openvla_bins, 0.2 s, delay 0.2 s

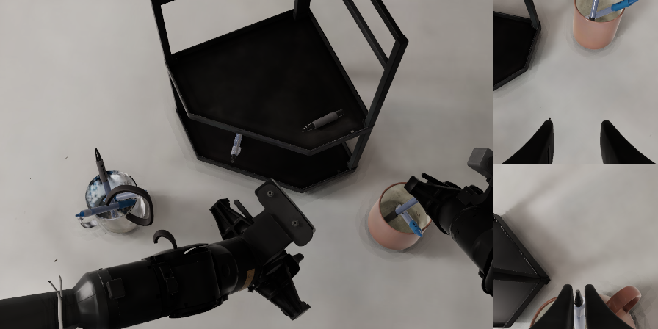R 273 35 919, -15 -39 91, 83 45 32, 10. L 48 107 808, 49 -1 87, 59 75 -32, 36. Camera 980, 0 -38 -92

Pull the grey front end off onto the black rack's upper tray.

132 121 119 128 128 128 0 128 128 128 128 128 128 92
